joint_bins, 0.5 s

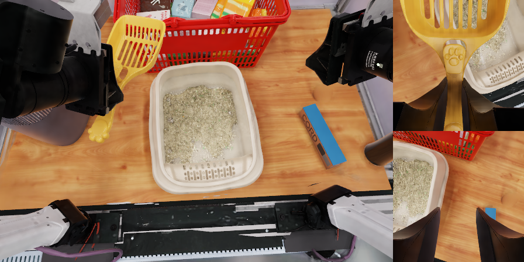R joints 19 58 89 -62 1 0, 240 -230 365, 81 26 -52, 31 -95 0, 42. L joints -44 69 96 -74 -12 -21, 203 138 340, 62 -33 -71, -36 -93 11, 18. Camera -34 5 717, 38 -2 -92, -5 -100 0

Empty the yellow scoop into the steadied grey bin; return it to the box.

128 128 128 129 128 128 127 96 144 105 148 101 107 0
